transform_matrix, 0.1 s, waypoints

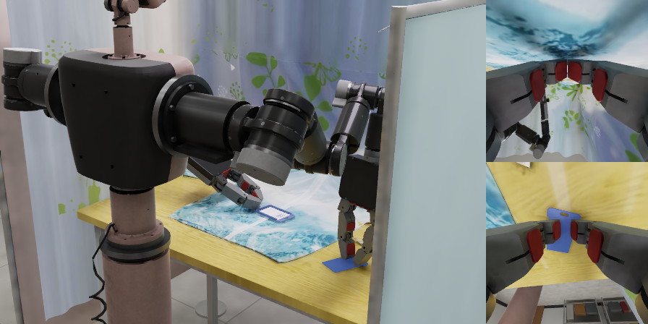R 415 -354 11, -14 4 -99, -24 -97 -1, 26. L 535 37 19, 15 -85 -50, 98 18 -1, 3. Camera -843 -989 752, 74 59 -33, 62 -78 0
right matrix: 0.961 -0.238 -0.142 0.415 -0.234 -0.971 0.044 -0.354 -0.148 -0.009 -0.989 0.011; gripper: 0.026
left matrix: -0.094 0.984 0.153 0.535 0.487 0.179 -0.855 0.037 -0.868 -0.006 -0.496 0.019; gripper: 0.003

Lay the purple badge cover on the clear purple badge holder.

right matrix: 0.966 -0.213 -0.144 0.414 -0.209 -0.977 0.039 -0.355 -0.149 -0.008 -0.989 0.011
left matrix: -0.093 0.983 0.157 0.535 0.492 0.182 -0.851 0.037 -0.866 -0.002 -0.500 0.019
